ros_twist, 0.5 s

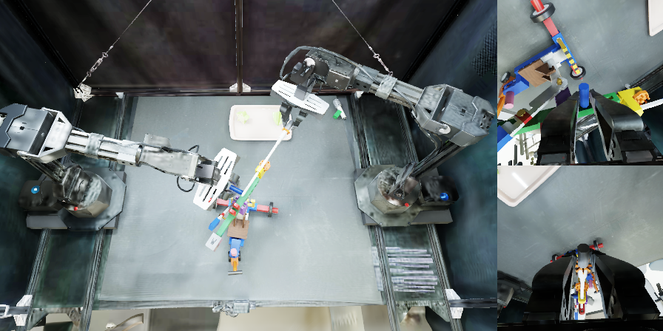R 145 -139 225, -19 12 -98, -55 -83 1, 14. L -31 14 191, 14 -36 -92, 82 -48 31, 12. Camera -319 -5 974, 41 -2 -91, -2 -100 2

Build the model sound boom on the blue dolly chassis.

right_twist: {linear: {x: -0.016, y: 0.011, z: 0.000}, angular: {x: 0.00, y: 0.00, z: 0.00}}
right_gripper: {position: 0.000}
left_twist: {linear: {x: 0.000, y: 0.000, z: 0.000}, angular: {x: 0.00, y: 0.00, z: 0.00}}
left_gripper: {position: 0.000}
